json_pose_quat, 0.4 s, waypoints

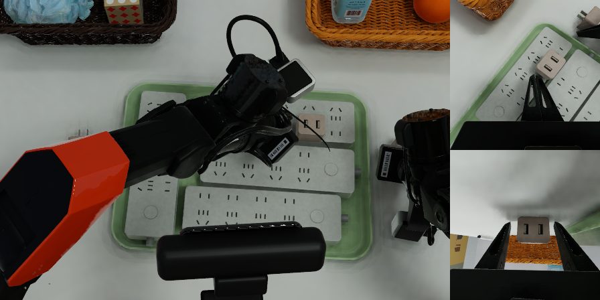R 297 -289 18, 58 -9 -81, 14 99 -1, 60. L 327 -96 76, 41 -58 -71, -82 -57 0, 0. Camera -8 3 852, 35 -2 -94, -1 -100 1
{"right": {"position": [0.297, -0.289, 0.018], "rotation": [0.305, 0.066, 0.950, -0.024], "gripper": 0.060}, "left": {"position": [0.327, -0.096, 0.076], "rotation": [0.177, 0.819, -0.427, 0.340], "gripper": 0.000}}

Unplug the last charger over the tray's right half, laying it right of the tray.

{"right": {"position": [0.297, -0.285, 0.059], "rotation": [0.284, 0.106, 0.953, 0.008]}, "left": {"rotation": [0.177, 0.819, -0.427, 0.341]}}
